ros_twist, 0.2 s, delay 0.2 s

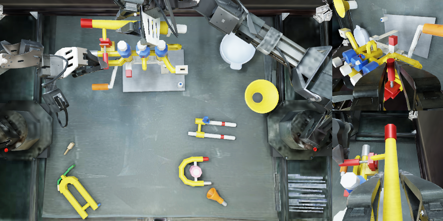R 266 101 268, -2 83 -55, 100 5 3, 23. L 166 151 242, 6 -70 -72, -2 72 -70, 12. Camera 1 -5 857, 8 -2 -100, 0 -100 2

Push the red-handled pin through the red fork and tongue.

right_twist: {linear: {x: 0.001, y: 0.001, z: 0.002}, angular: {x: 0.02, y: -0.01, z: 0.00}}
right_gripper: {position: 0.000}
left_twist: {linear: {x: 0.029, y: 0.003, z: 0.000}, angular: {x: -0.01, y: 0.01, z: -0.01}}
left_gripper: {position: 0.000}
